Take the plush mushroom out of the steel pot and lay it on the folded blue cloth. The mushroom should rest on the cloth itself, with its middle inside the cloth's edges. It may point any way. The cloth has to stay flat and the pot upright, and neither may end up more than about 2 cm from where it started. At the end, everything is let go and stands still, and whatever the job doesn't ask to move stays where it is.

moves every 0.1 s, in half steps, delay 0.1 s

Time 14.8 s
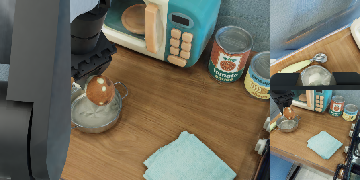C554 R477638352472592529578503563013

R500496504
R500496506
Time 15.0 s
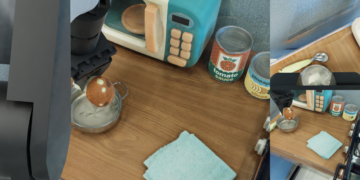C554 R477638352472592529578504563013

R500496508
R500496508
R500496506
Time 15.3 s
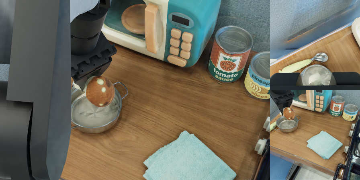C554 R477638352472592529578504563013

hold
hold
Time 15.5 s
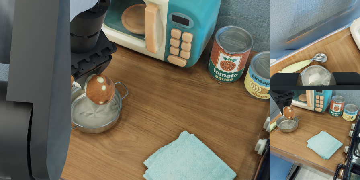C554 R477638353472591529578503563013

hold
R525500483
R548500466
R564500451
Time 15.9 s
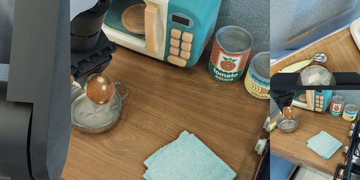C554 R477638352472591529577503563013

R575500436
R571498432
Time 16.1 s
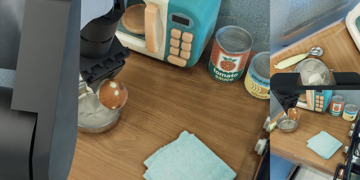C554 R484638349474592530579502562013

R563498435500492502500
R561502435500490504500
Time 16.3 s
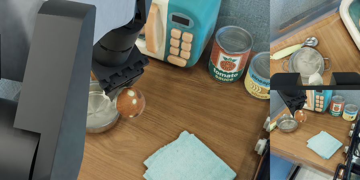C554 R490637345474592531579502561013

R559504433500490504500
R557508433500490504500
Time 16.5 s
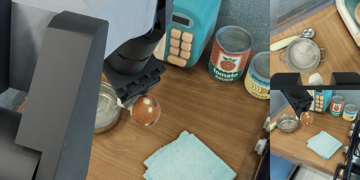C554 R496637341474592531579502561013

R557512433498490504500
R557514435500490504500
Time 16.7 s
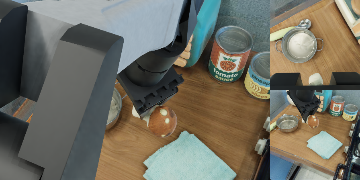C554 R502637337474592530579502561013

R555518437500490504500
R530516452500492504500
